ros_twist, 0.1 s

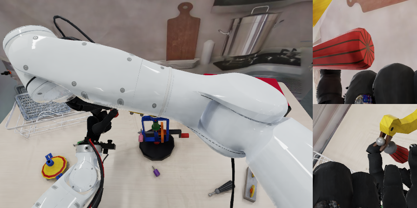R 450 147 352, 23 -70 -67, -59 -65 47, 56, tips -26 -119 198, -19 -198 197, -4 -127 90, 6 -125 86, 10 -127 69. L 495 147 269, 29 -82 50, 94 33 -1, 33, tips -30 137 190, -23 174 183, -11 134 94, -1 132 80, 10 126 67. Camera 95 -10 697, 69 2 -72, 0 -100 -3

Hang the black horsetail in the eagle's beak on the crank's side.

right_twist: {linear: {x: 0.000, y: 0.000, z: 0.000}, angular: {x: 0.00, y: 0.00, z: 0.00}}
right_gripper: {position: 0.055}
right_thumb: {thumb_x: 0.000, thumb_y: 0.000, thumb_z: 0.000}
right_index: {index_x: 0.000, index_y: 0.000, index_z: 0.000}
right_middle: {middle_x: 0.000, middle_y: 0.000, middle_z: 0.000}
right_ring: {ring_x: 0.000, ring_y: 0.000, ring_z: 0.000}
right_little: {little_x: 0.000, little_y: 0.000, little_z: 0.000}
left_twist: {linear: {x: 0.000, y: 0.003, z: -0.001}, angular: {x: 0.00, y: 0.00, z: 0.00}}
left_gripper: {position: 0.035}
left_thumb: {thumb_x: 0.000, thumb_y: 0.000, thumb_z: 0.000}
left_index: {index_x: 0.000, index_y: 0.000, index_z: 0.000}
left_middle: {middle_x: 0.000, middle_y: 0.000, middle_z: 0.000}
left_ring: {ring_x: 0.000, ring_y: 0.000, ring_z: 0.000}
left_little: {little_x: 0.000, little_y: 0.000, little_z: 0.000}
